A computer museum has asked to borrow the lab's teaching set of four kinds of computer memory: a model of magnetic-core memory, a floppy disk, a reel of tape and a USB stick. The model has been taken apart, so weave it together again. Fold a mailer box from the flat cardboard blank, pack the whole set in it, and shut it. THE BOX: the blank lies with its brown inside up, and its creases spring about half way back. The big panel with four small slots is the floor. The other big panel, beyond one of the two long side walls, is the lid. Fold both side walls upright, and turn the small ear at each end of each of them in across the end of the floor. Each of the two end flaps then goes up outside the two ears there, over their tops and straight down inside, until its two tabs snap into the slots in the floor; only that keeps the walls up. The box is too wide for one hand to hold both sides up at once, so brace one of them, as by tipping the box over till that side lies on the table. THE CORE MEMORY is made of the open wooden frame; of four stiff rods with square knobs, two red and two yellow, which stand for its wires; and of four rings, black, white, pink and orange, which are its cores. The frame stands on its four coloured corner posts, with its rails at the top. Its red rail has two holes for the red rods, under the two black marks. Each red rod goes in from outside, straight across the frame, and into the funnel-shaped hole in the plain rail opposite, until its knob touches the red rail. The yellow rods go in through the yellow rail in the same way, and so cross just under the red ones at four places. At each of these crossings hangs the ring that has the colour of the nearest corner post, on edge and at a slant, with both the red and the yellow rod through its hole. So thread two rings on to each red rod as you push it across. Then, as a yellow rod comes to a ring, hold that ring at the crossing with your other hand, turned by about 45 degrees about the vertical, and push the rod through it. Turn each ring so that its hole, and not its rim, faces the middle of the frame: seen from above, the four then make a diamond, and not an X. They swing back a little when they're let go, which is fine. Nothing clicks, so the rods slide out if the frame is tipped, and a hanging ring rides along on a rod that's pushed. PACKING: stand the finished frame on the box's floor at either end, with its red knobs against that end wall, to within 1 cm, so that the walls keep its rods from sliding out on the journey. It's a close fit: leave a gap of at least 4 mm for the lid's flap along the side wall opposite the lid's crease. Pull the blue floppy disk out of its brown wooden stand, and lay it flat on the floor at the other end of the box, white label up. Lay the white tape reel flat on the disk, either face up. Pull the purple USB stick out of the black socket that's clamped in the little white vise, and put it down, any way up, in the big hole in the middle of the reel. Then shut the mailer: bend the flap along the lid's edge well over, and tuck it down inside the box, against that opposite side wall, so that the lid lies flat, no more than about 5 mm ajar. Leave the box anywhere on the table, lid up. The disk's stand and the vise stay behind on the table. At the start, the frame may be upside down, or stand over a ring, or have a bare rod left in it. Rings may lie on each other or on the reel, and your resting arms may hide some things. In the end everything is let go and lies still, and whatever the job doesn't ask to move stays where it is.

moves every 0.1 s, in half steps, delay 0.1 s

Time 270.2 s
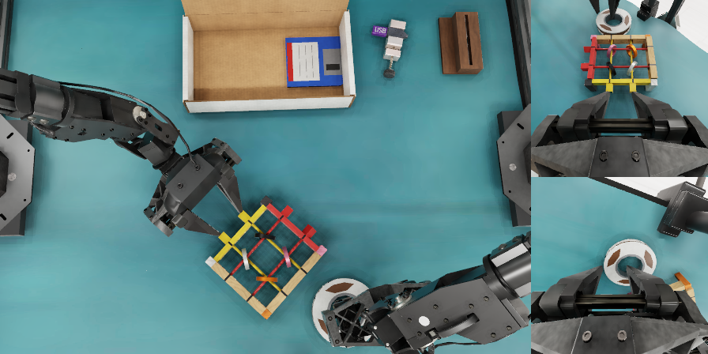C578 R540689235498600500404498471044 L489685267556564447432499427041

R509524508
R511518509
R511512509
R511508509
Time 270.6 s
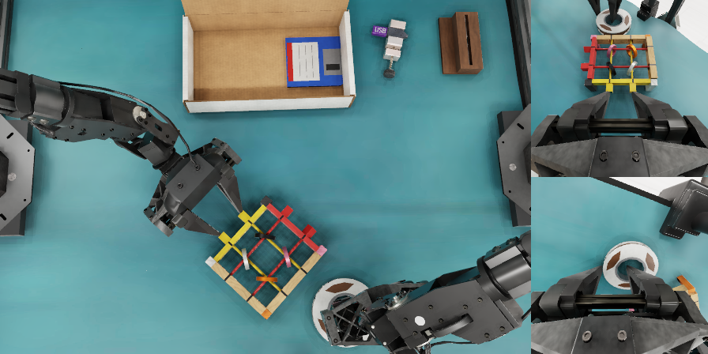C578 R540691235498600500404498471044 L489685267556564447432499427041

R511508509
R508506505
R505504503
hold
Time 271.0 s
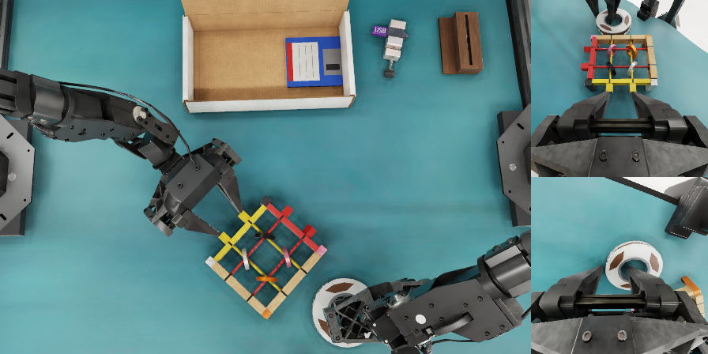C578 R541692236499600501404500471044 L489685267556564447432499427041

hold
hold
R500498500500500500460 L490482508
R500500500500500500460 L482464517
R500500500500500500470 L489450491505500503500
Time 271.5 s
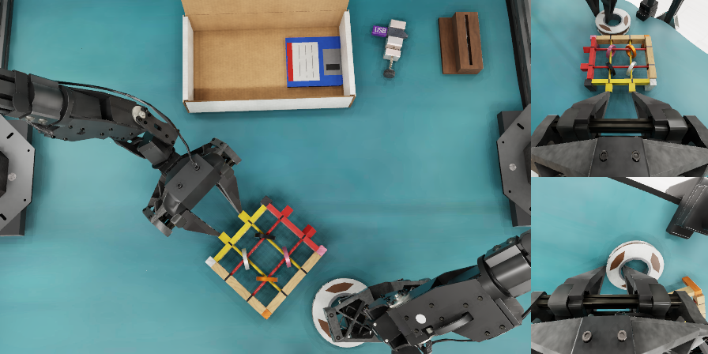C578 R541692236499600501404500471028 L488683267555564447431499427041

R498498499500500500476 L498452463511498509500
R500500500500500500476 L502470459509502508500
R500500500500500500476 L513480442513506506500
L521490437515502510500
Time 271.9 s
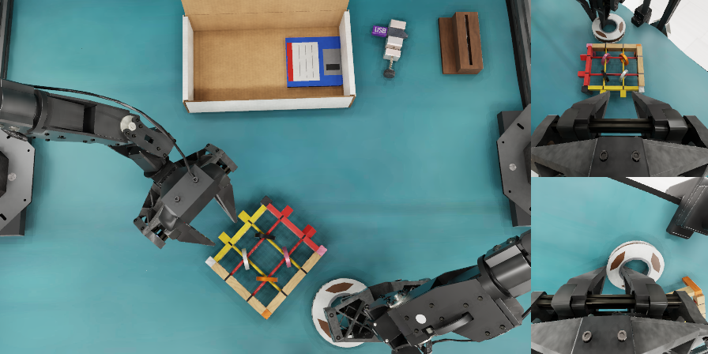C578 R541692236499600501404500471025 L487678263552570450433497426041

L526488426517502511500
R502472504500502500490 L524488425516506508500
R504446509500504500490 L522494436515504507500
R513438532499520502490 L521494452514504504500
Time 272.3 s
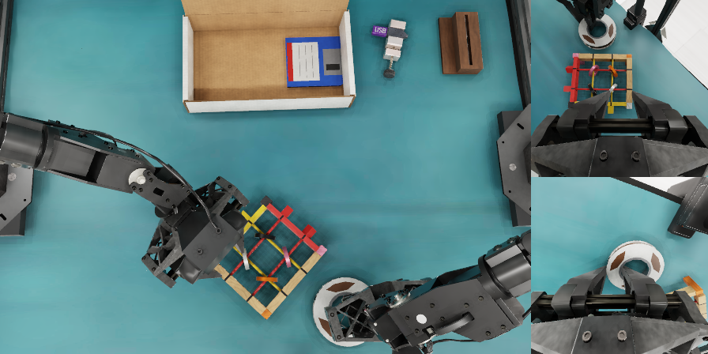C578 R542691237501600502404501472025 L490677251545577456433496426041

R518440550498536503490 L519494460512504503500
R524450567498546503490 L517494470509504501500
R526456575499548502490 L515494476507502500500
R516470553499530502490 L511494486
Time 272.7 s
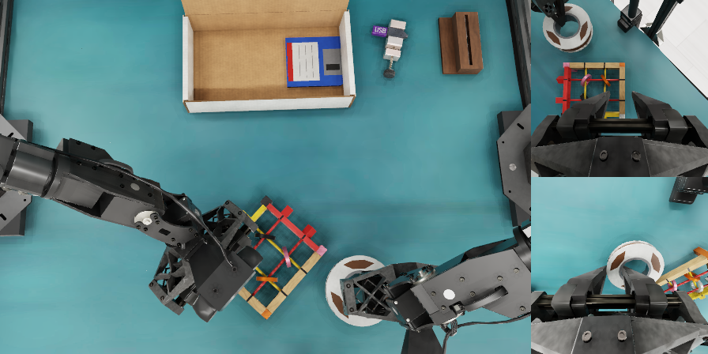C578 R546682244501600502400501492025 L491677245541582460433498426041

R517470551499530502490 L510492488
R522468559499536502490 L511494490
R515474547499528502490 L510492492
R513474554499530502490 L509492494
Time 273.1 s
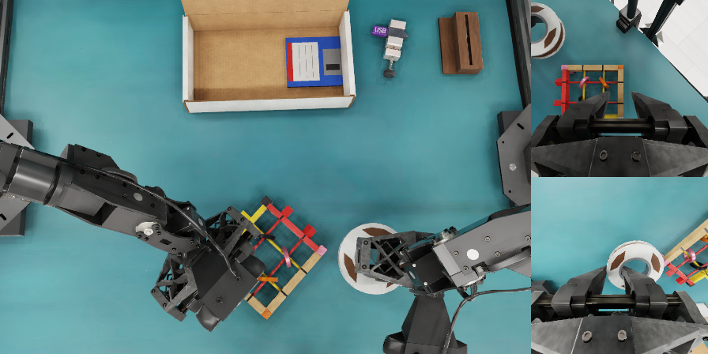C578 R550677253501600502401501512025 L492677243541583461432498426041

R517472563499538502490 L510492495
R509478549499530502490 L510492495
R504480557499532502490 L509492494
R502480568500538500490 L505494496
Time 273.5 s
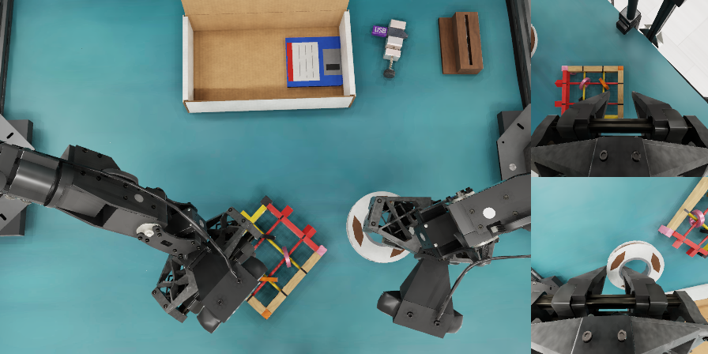C578 R552674261501600502404500528025 L492677243541582461432499426041

R499484554499530502490 L504496498
R491488558499532502490 L503498499
R487490565500536500490 L502496501
R487492554500530500490
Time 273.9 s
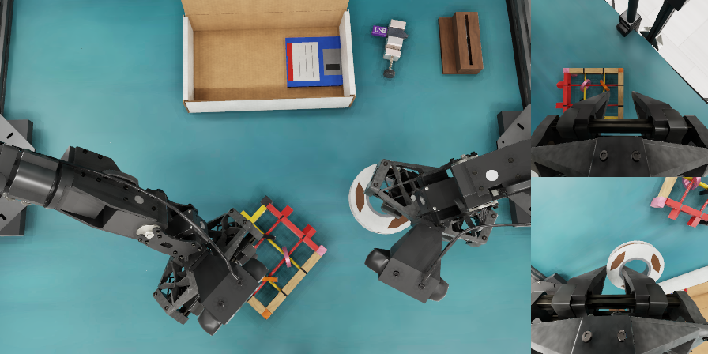C578 R552672271501600502412500547025 L493676242542582461432499426041

R478496557499532502490
R466496561499536502490
R470496552499530502490
R461496554501534503490
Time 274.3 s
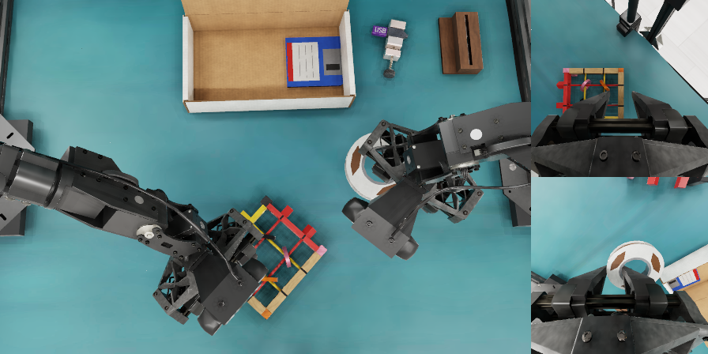C578 R549672281502600502423501563025 L493676242542582461432499426041

R455500556501538503490
R461498546501528503490
R457500553501532503490
R451500559500536504490
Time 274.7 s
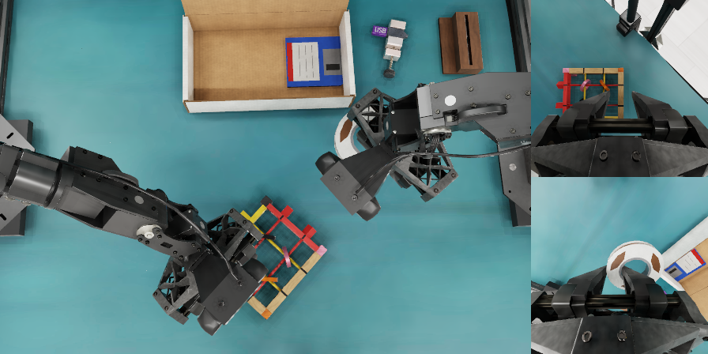C578 R544672289503600502436500577025 L493676242542582461432499426041

R460498548498528503490
R457498556500532504490
R451500562501538503490
R460498548501530503490
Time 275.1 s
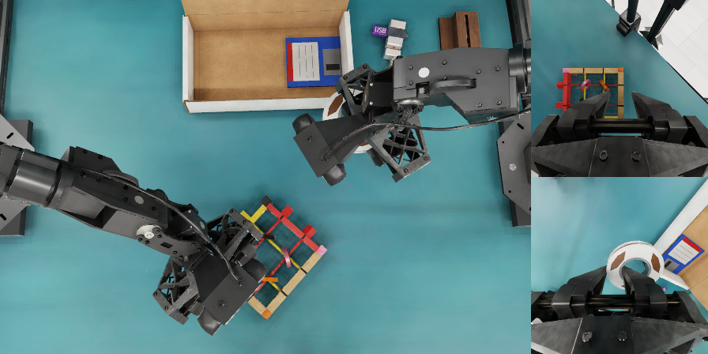C578 R539673296503600501449500586025 L493676242542582461432499426041

R459498557501532503490
R451498562501538503490
R461498551501528503490
R461496558500530504490
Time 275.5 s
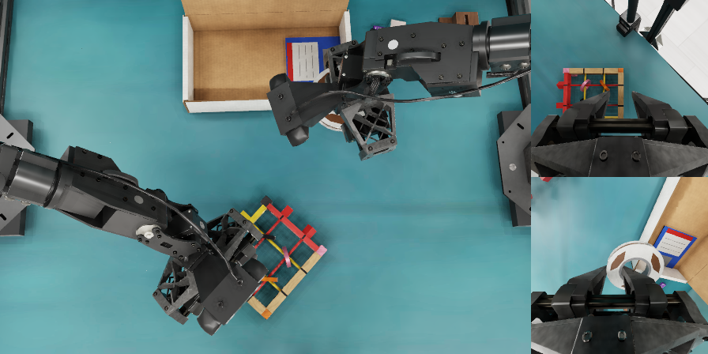C578 R532674306504600501470500595025 L493676242542582461432499426041

R452496564500536504490
R461496551500530504490
R464496553502528504490
R463494550502528504490
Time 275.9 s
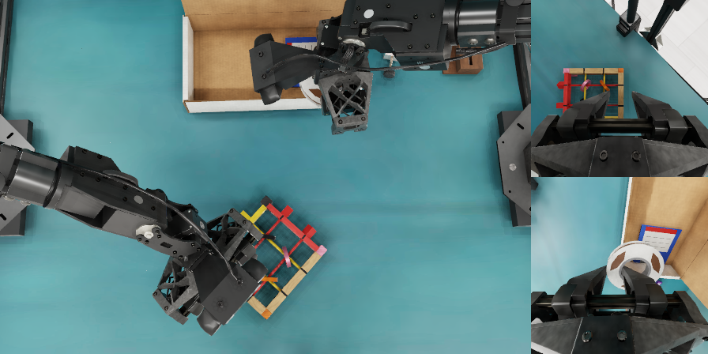C578 R527675314504600500488500599025 L493676242542582461432499426041

R462496552501528503490
R472494541500520504490
R475492536501518506490
R475490532502516504490
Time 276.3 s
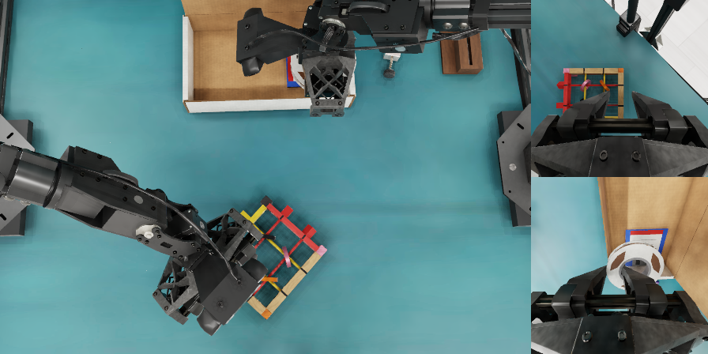C578 R523676320504600500502500600025 L493676242542582461432499426041

R477492533502516504490
R478490531501514506490
R482490531502512504490
R482490529502512504490
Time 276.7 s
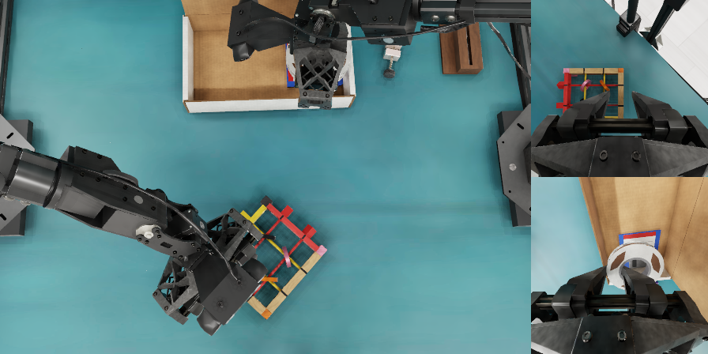C578 R520677323504600500509500600025 L493676242542582461432499426041

R480490528502512504490
R480490528501512506490
R485490524501508506490
R488488519501504506490
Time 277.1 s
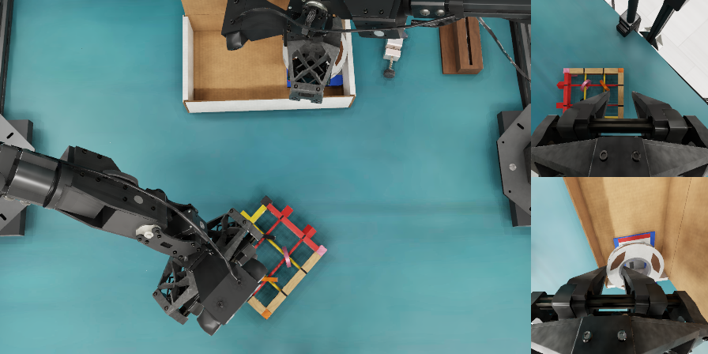C578 R519677325504600500515500599025 L493676242542582461432499426041

R490488515
R489488514
R491488514
R490486515
R492490512
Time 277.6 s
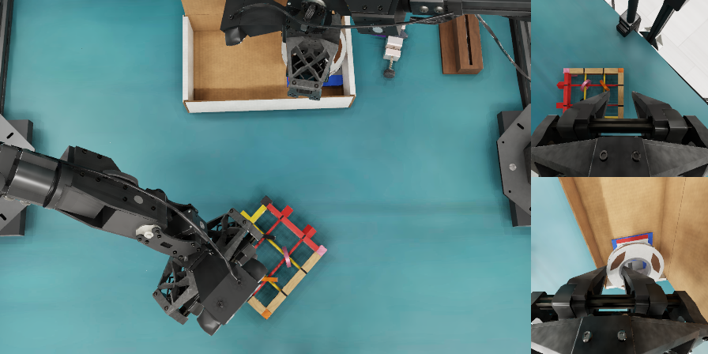C578 R518677326503600500516500599025 L493676242542582461432499426041

R494492506
R496496502
hold
hold
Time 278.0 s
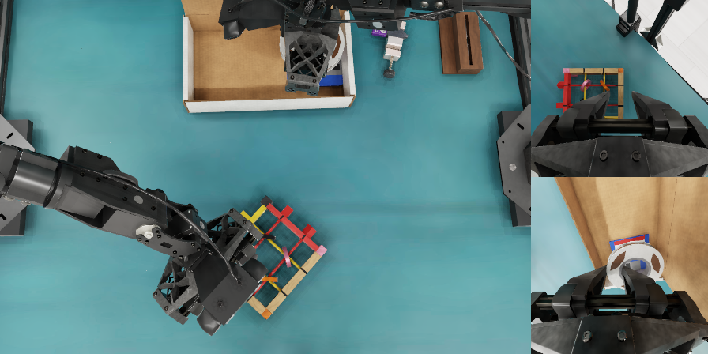C578 R517676327502600500517500599025 L493676242542582461432499426041

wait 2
R499520502 L501520498501500503486
R500540504501500503490 L501538498501502503486
R503536502 L500536500501500503492
R513542501 L497530501
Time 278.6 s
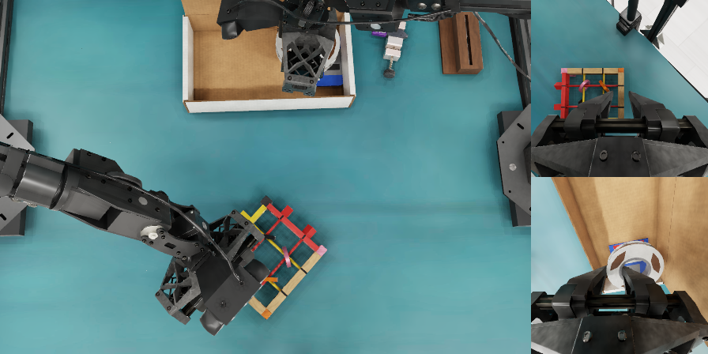C578 R516678328499600501516499599025 L494678242542582461432499427028

R515546498 L494528501
R517544496 L493528500
R517540496 L490526501
R517536496 L489524502
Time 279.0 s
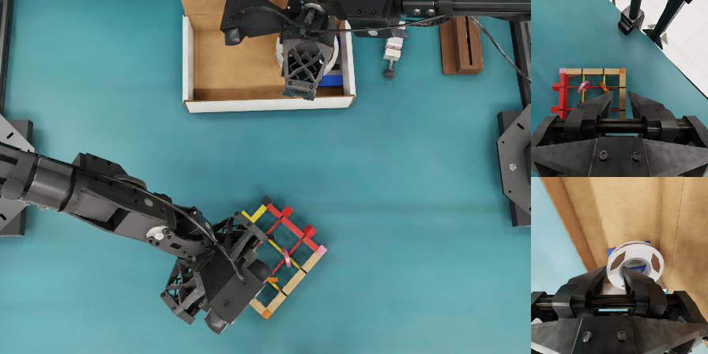C578 R516683329499600501517499599025 L495681242543581461433500426028

R515534498 L488524504
R517532496 L486524503
R517530496 L488522504
R515530498 L486522503
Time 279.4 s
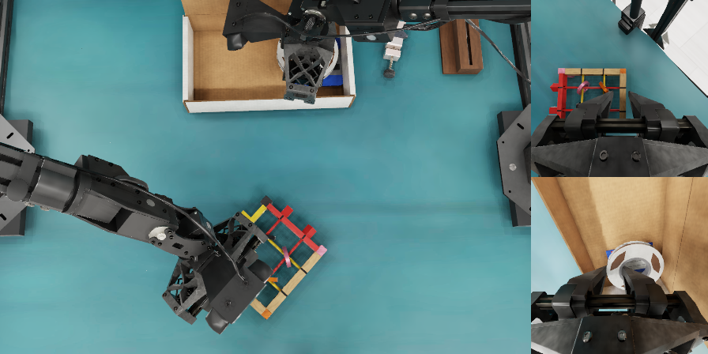C578 R517686329499600501517499599025 L495682242543581461433500426028

R515530495 L486522503
R515524495 L485520505
R515518495 L486518503
R514514497 L486518503
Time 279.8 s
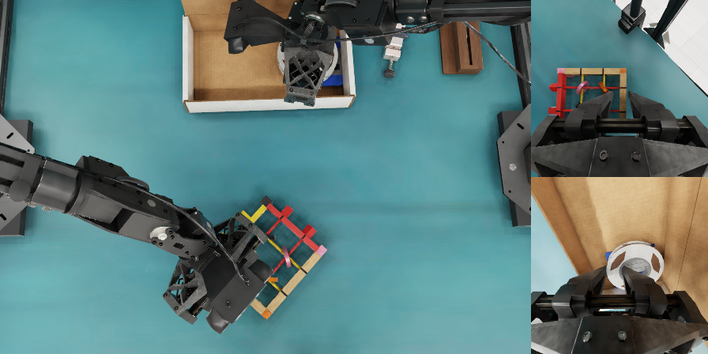C578 R517689329499600501517499599025 L495682242543581461433500426028

R514514497 L486518503
R515512495 L489514502
R514512497 L493508503
R509510496 L497504501
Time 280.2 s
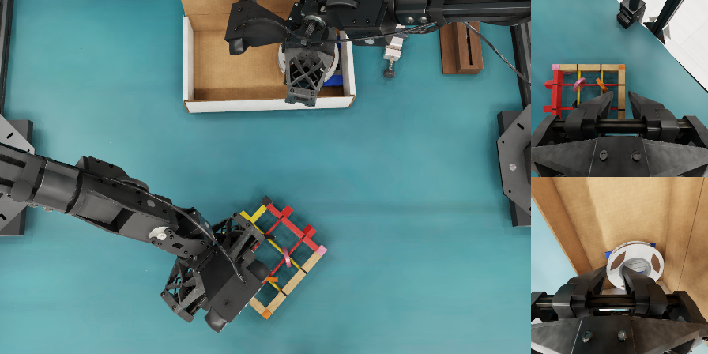C578 R517689328499600501517499599025 L494684242541582461433499426028

R507506497
R504504498
hold
hold
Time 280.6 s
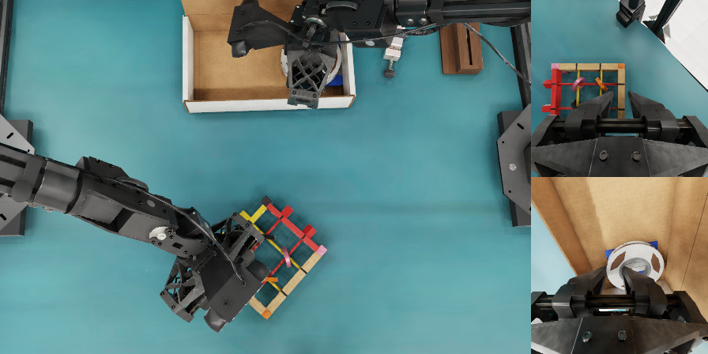C578 R518690328500600500517500599025 L493685242541582461432499426028

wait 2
R502500501500500500514 L500500500500500500472
R500498500500500500509 L500500500500500500472
R500498500500500500507 L500500500500500500486
L500500500500500500489
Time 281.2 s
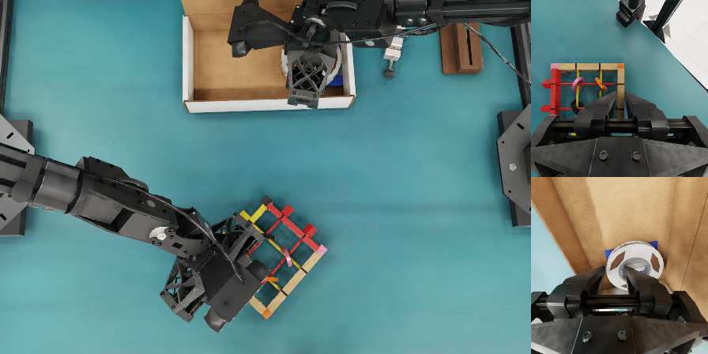C578 R518690328500600500517500599033 L493685242541582461432499426012

L500500500500500500489
L500500500500500500489
R501452498 L500472500
R502404497 L500446500
R509398489491492511500 L502424501
R517418480482484521500 L511410502500502493490
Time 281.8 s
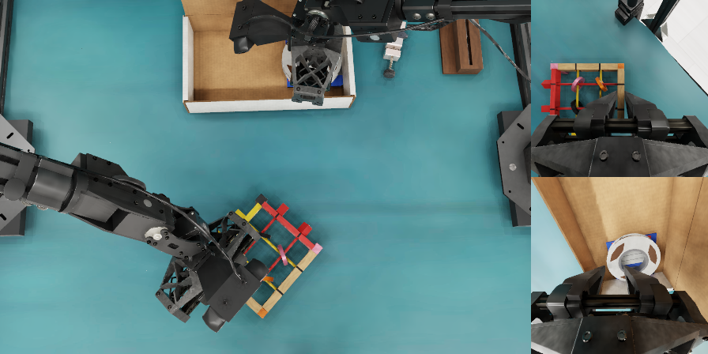C578 R521684327503600498515501599033 L491682243538584461433497426012

R533448474474482526500 L518416513501492491490
R546468468471482527500 L520430525500482493490
R550474466472484532500 L524452544500470493490
R551474464475484536500 L528466560500460493490
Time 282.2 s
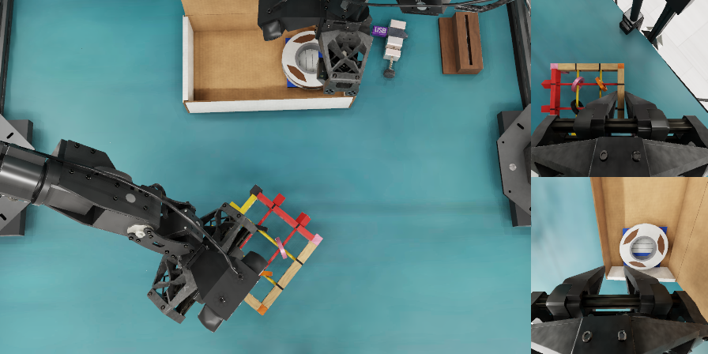C578 R527675322490598482501518598033 L492673245541584464438496421012

R560480476478494538500 L530474571501456491490
R565482487480500542500 L522482573502456494490
R563490509487512544500 L519484571502456494490
R557498529490522541500 L520484569503456495490
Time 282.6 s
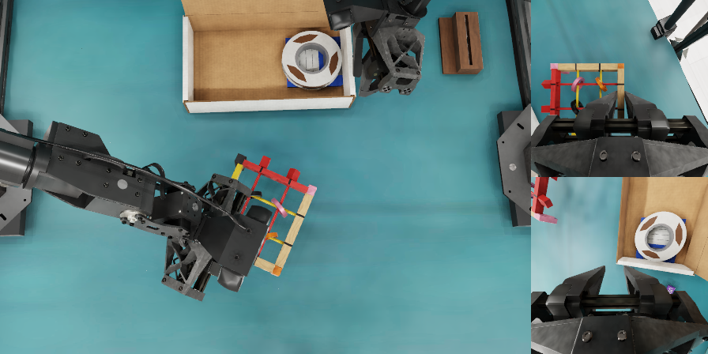C578 R536672318472591469488528595033 L495671254549584475459497409012

R549504546497528538500 L520486572503458495490
R542508557501530539500 L520484572504458493490
R536512566510530537500 L519486574504458493490
R534514569515530533500 L518484573503458495490
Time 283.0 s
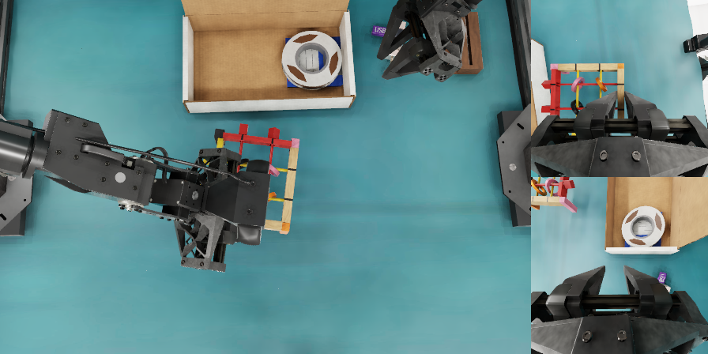C578 R546672327444579475493526596033 L497670267554584492490497401012

R533516571518532528500 L518486573503458495490
R534516574522532526500 L520484572505458496490
R522514547512522515500 L518484550505474496490
R516514534509516508500 L521484549505474496490
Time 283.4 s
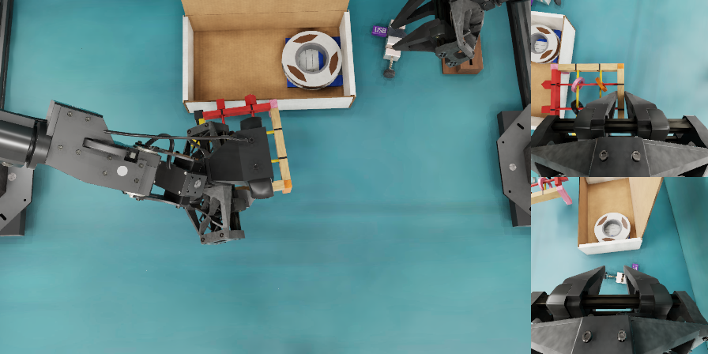C578 R552674341428569497506511599033 L498670278554584507516498401012

R513514527511512505500 L524484556503466495490
R514514526510510504500 L525484568503458495490
R514514523505512503500 L526484575503456495490
R509512515502508504500 L524486574503458495490
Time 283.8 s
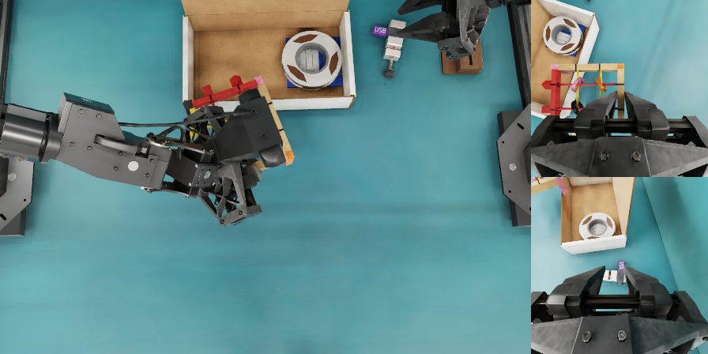C578 R554675346426567508511501599033 L500670287551584519538498407012

R508512510501508503500 L524484574503456495490
R506512506499506502500 L525484573504456498490
R505510503 L522484573504456498490
R503510499 L522482573504456498490
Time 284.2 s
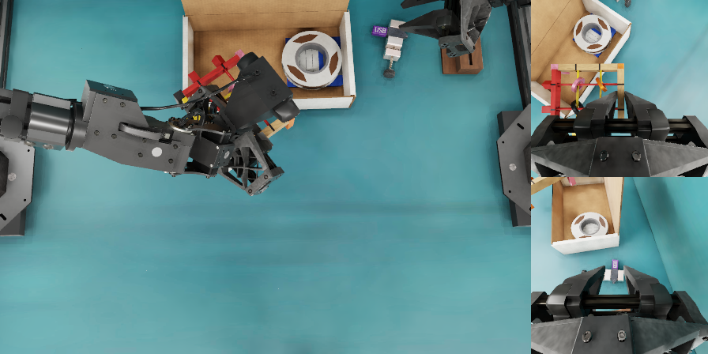C578 R555675349425565512515498599033 L501671297544584531559499419012

R502510497 L522482573503456495490
R499508497 L523482576503456495490
R499508497 L523482576505456496490
R499508497 L520482577504454498490
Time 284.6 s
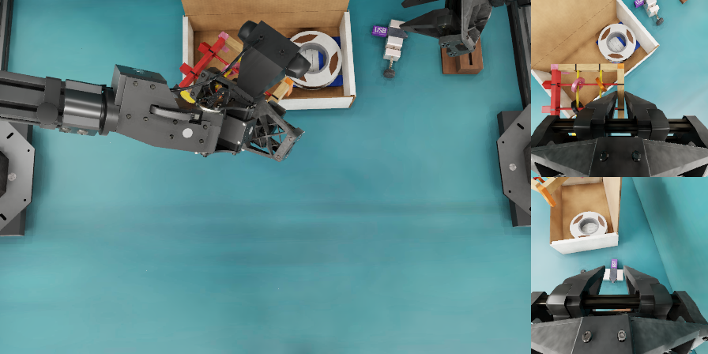C578 R556676349425565513515498599033 L504671310532584543581499441012

R499506497 L518482576504454498490
L518480576505454496490
L518480576503454495490
L517480570503458495490
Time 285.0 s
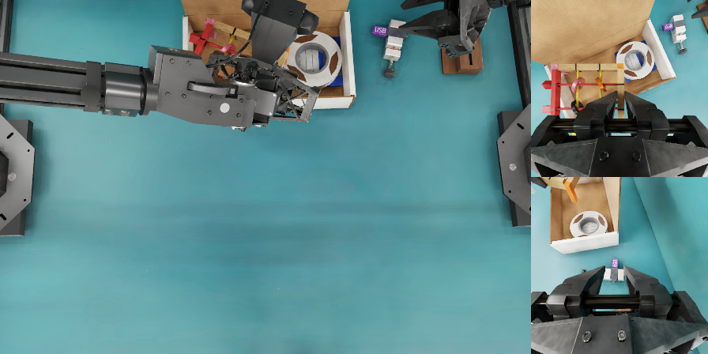C578 R556676349425565512516500599033 L506671322519584551594500466012

L517480563504464498490
L513480554504470498490
L511480535505480496490
L510478533503484495490
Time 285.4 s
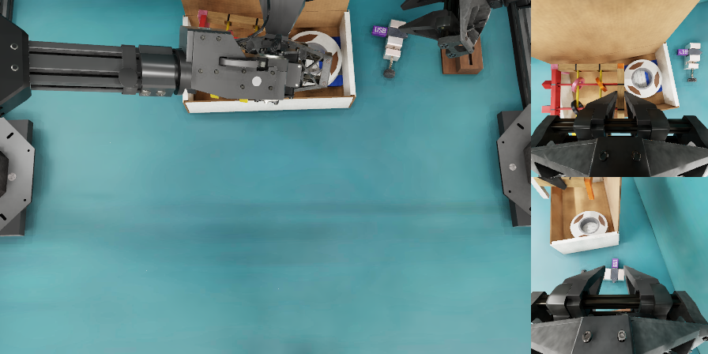C578 R556676349425565512516500599033 L507671330507584554599501485012

L511476531503484495490
L510478533503484495490
L508480531505484496490
L508478531505486496490
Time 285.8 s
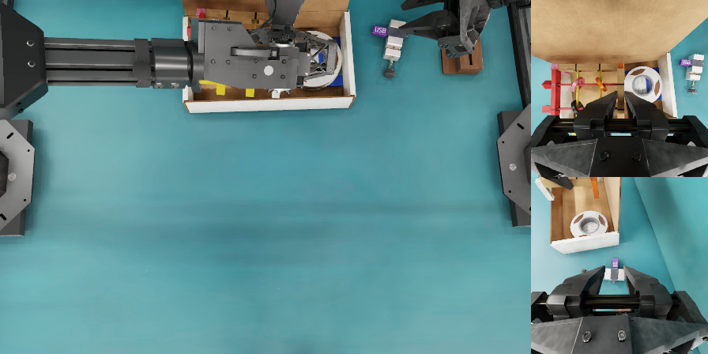C578 R556677349425565512516500599033 L508671333502584554600501494012

L508478531503486495490
L510476530504486493490
L507476523504490493490
L505478518505494496490
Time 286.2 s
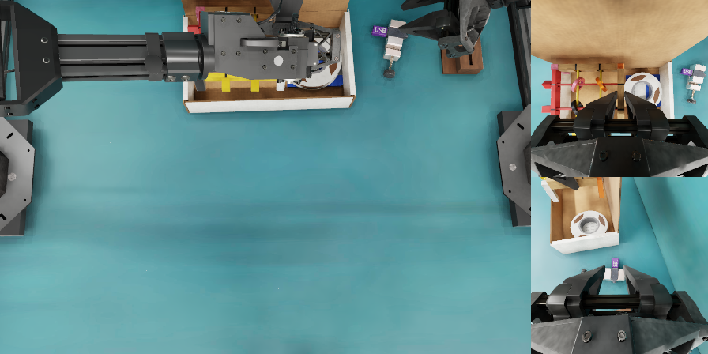C578 R556677349425565512516500599033 L508671336499584554600501500012

L506478513505498496490
L506476513503498495490
L507478511503498495490
L506478513503498495490
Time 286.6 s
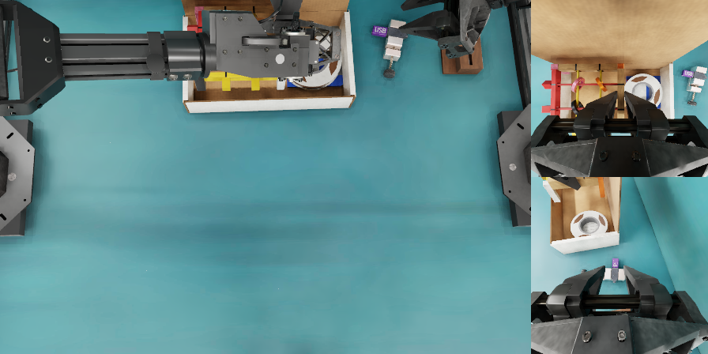C578 R556677349425565512516500599033 L508671336498584554600501502012

L505480510505498496490
L504486509
L502488504
L501492503
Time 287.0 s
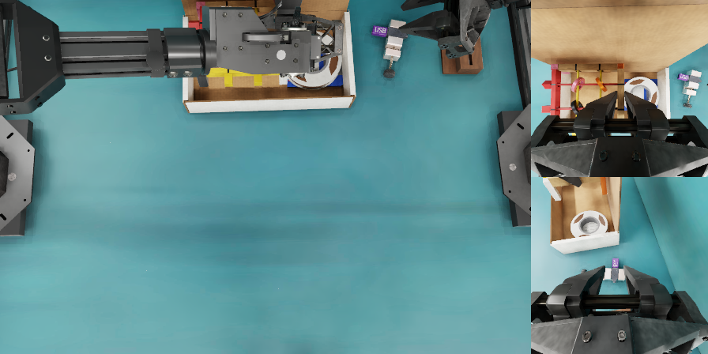C578 R556677349425565512516500599033 L509669338499583556600500502012

L499494502
L500494500
L501494498
hold
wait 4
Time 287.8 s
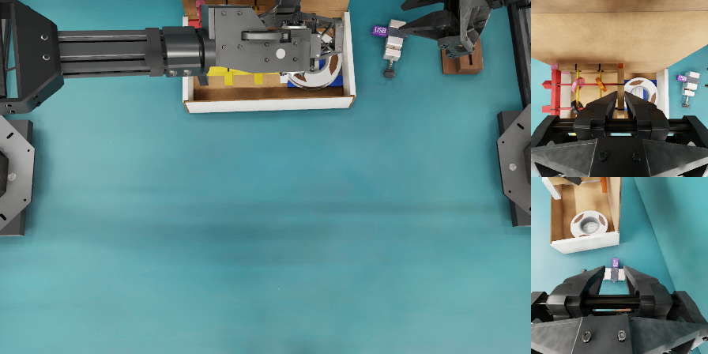C578 R556677349425565512516500599033 L509668338499583556600499503012

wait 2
L500508500
L502514501
L502520501498500499490
L500526500
L496532500
